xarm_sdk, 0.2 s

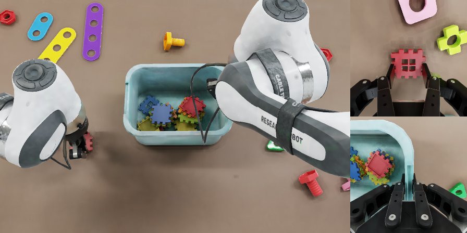R 507 -110 100, -1 12 -99, 6 -99 -12, 14. L 406 242 23, -1 1 -100, 98 19 -1, 50. Camera 150 0 856, 38 2 -93, 6 -100 1
right.set_servo_cartesian([506.7, -109.7, 99.9, -173.3, 0.3, 3.5])
right.set_gripper_position(136)
left.set_servo_cartesian([405.6, 241.7, 23.3, -179.4, -0.6, 100.9])
left.set_gripper_position(483)

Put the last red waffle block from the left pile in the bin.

right.set_servo_cartesian([506.8, -109.8, 99.8, -173.3, 0.3, 3.5])
right.set_gripper_position(0)
left.set_servo_cartesian([399.8, 250.0, 100.8, -179.9, 2.0, 100.9])
left.set_gripper_position(351)
